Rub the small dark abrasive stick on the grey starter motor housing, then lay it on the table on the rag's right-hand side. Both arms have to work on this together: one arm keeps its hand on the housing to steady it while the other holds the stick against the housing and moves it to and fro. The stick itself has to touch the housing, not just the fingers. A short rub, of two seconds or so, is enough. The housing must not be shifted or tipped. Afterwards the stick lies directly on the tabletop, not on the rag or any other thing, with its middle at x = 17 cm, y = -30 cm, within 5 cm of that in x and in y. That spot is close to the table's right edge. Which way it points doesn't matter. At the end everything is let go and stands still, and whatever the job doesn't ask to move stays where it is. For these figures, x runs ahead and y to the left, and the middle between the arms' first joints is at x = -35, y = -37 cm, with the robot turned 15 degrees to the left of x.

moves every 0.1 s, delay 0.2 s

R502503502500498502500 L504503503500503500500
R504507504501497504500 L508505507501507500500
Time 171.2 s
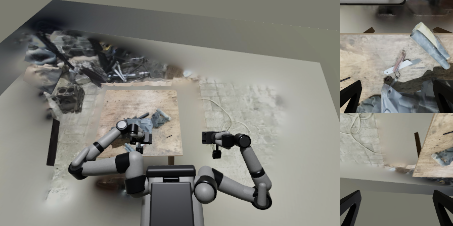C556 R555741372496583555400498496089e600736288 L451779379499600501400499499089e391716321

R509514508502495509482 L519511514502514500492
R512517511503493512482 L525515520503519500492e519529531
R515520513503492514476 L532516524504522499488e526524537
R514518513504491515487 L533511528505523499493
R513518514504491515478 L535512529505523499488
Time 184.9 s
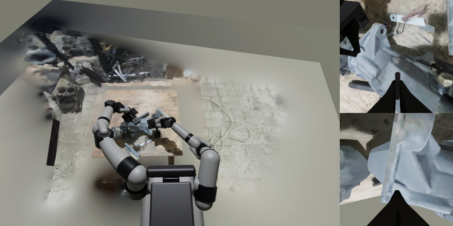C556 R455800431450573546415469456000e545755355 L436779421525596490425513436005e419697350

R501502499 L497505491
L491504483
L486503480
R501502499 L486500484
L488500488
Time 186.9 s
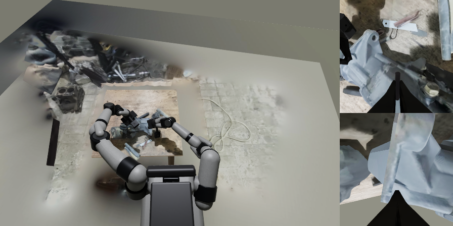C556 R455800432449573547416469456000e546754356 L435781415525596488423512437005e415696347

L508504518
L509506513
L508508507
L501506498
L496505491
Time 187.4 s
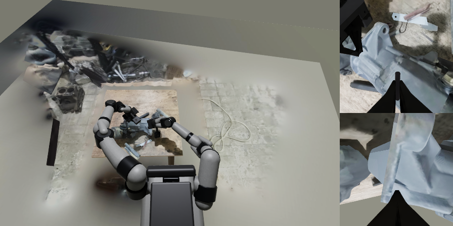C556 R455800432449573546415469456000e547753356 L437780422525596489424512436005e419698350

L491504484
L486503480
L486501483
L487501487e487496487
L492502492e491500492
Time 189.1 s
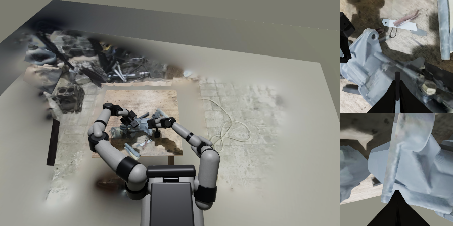C556 R455800432449573546415469456000e547753356 L434780415525596489424513436005e414696345

L499503498
L499503498
L499502498
L499502498
L499502498
L499502499
L499502499
R502496500 L501499498
R503491499 L502496497
R513481498500500500514 L507490496
R521470501502500500506 L511483497501501500496
R540466504503501500508 L523480505504504501496
R556469505503501500500 L535480513506507502496
R566471504503501500514 L548488517507511504496
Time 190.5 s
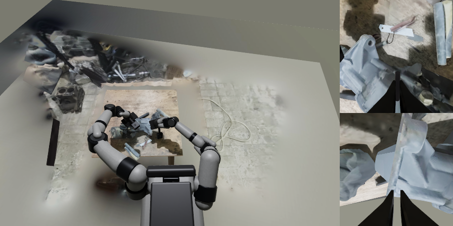C556 R462796428449574543416468456007e554752354 L436780412523596487423509436005e414695345

R570474503502502500511 L556495519508513505496
R569476499502502500522e545489476 L561500520508514504496
R569478498502502500516e542489474 L560503519507513504496
R567484493501502500526 L562511518507512503496e524515521
R568486492500502500518 L563518517507511502496e526521522
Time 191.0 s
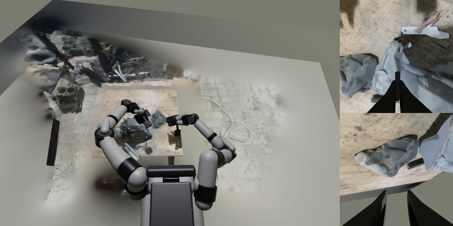C556 R495786428451574546414469459029e577746346 L457781418511599492413506451005e422694351

R569483495501503500528 L563526512505511503496
R570483495501503499519e530479471 L564528511504511503496
R564484494501502499526e525481473 L565526514505510503496
R560487493501502500517 L566524515505510502496
R542489494501501500515 L561525511504509502496
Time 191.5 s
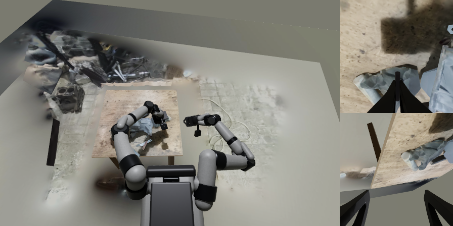C556 R531782424454575547412469464071e594737332 L483795426501600501405501468005e437705361

R530488498502501500507 L556526508503508501496e549529508
R510488502 L542527504502506500496e539526504
R500490504 L530528501501504499496
R495491505 L517524499
R495490505503499500500 L513517500
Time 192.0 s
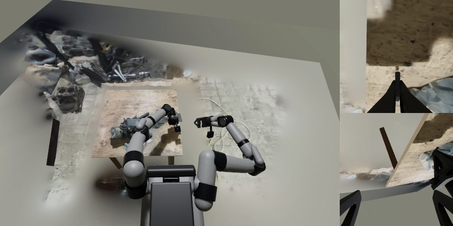C556 R548781420455577546411469466089e601729324 L505810432496600508402498479005e459719367

R496490505503499500500 L510509500
R496489505503499501500 L511504500499501497496
R497492504 L508500501
R497494503 L507498501
R498496502 L507496500
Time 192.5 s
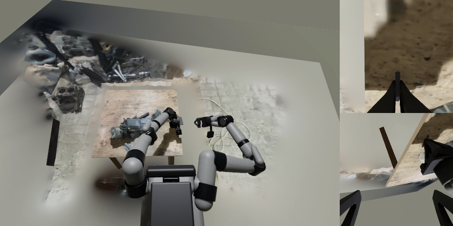C556 R548780421455577546411469466089e601729325 L507819432496600507402497479005e467724366

R499497502 L506495501
R499498502 L505495502
R499498501 L505495502
L506495501
L504495501
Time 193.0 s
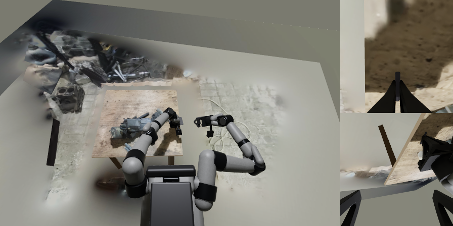C556 R547779421455576547412469465089e601729325 L507820432496600507402498480005e468725366

L503496502
L501497502
L501498502
L500498501
hold
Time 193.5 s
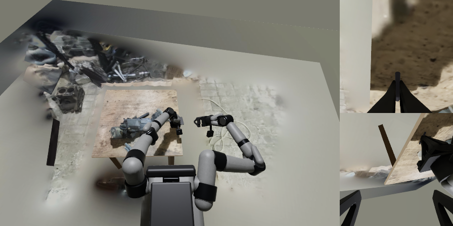C556 R547779421455576547412469465089e601729325 L508819432498600507402499480005e468725366

hold
hold
hold
L499500500500500500523
L500500500500500500523
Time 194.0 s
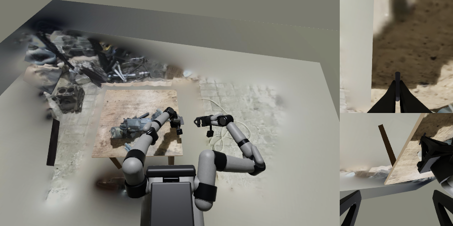C556 R547779421455576547412469465089e601729325 L508819432498600507402499480005e468724366

L500496500500500500522
L500493500500500500506
L498486501501500500513
L496480501501499500512
L493471497501499500527
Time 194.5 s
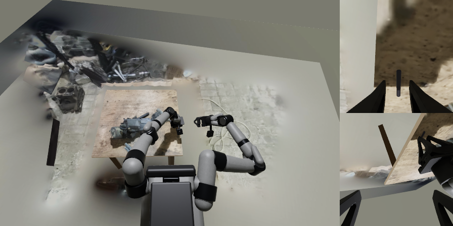C556 R547779421455576547412469465089e601729325 L509817431498600506402499481031e467722366

L488466494501499501521
L482465490501500502533
L479464490501499502523e459475496
L483473491501499502522e469482496
L487482494500499502511
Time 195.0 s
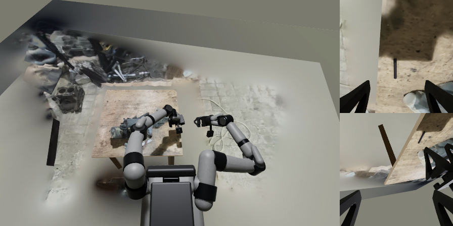C556 R547779421455576547412469465089e601729325 L508803426500600507402501481074e455713366

L492491499500499502506
L496497498
L498501498
L498501498
L497501499
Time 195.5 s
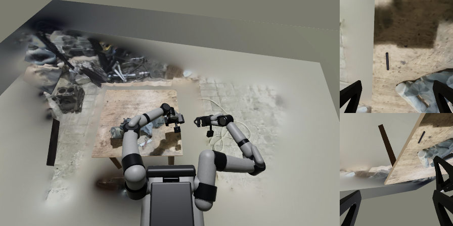C556 R547779421455576547412469465089e601729325 L504796424499600508402501481089e448707365

L498501499
L498501499
hold
hold
hold
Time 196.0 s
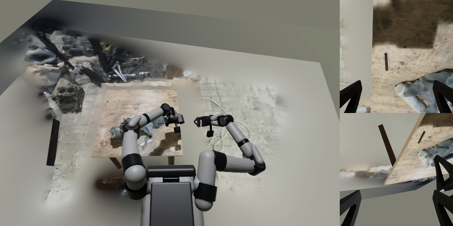C556 R547779421455576547412469465089e601729325 L504796424498600507402500480089e447707365

hold
hold
hold
hold
hold
